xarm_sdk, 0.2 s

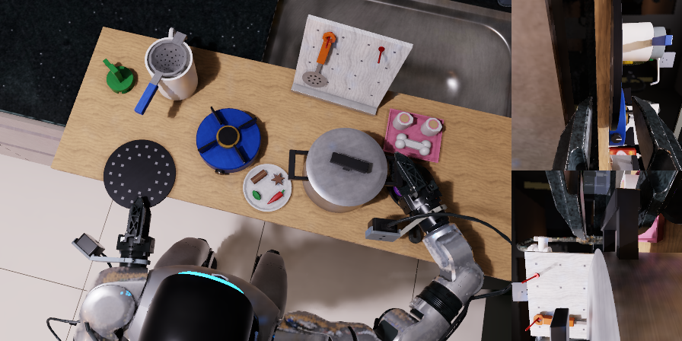R 341 -232 86, 73 67 -9, -7 -6 -100, 36. L 144 199 14, 98 22 -1, 1 2 100, 32. Camera 66 -52 848, 24 7 -97, 29 -96 0
right.set_servo_cartesian([341.3, -232.0, 85.6, -95.1, 0.2, -47.4])
right.set_gripper_position(393)
left.set_servo_cartesian([144.4, 198.7, 13.9, 90.6, 0.9, 102.5])
left.set_gripper_position(353)

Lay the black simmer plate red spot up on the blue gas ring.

right.set_gripper_position(398)
left.set_servo_cartesian([145.4, 199.0, 15.2, 90.7, 0.9, 103.0])
left.set_gripper_position(0)
